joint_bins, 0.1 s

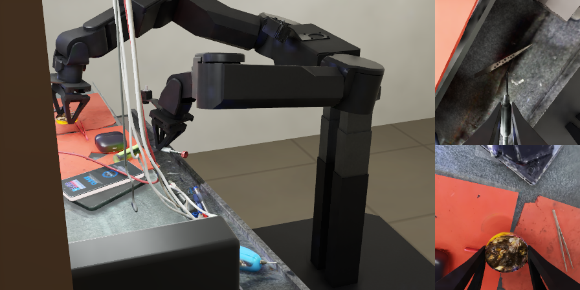R joints -108 12 113 -61 -114 -25 74, 717 -75 61, 17 -1 -98, 33 -94 7, 51. L joints 102 -17 -107 118 101 47 -55, 502 -13 -20, 30 -18 -94, -78 -61 -14, 12. Torso joints 220. Base. Camera 846 1441 649, -29 -86 -41, -95 32 0

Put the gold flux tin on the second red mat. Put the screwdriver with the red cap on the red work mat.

128 128 128 128 128 128 128 22 129 126 134 129 127 128 123 0 128 128 128 128
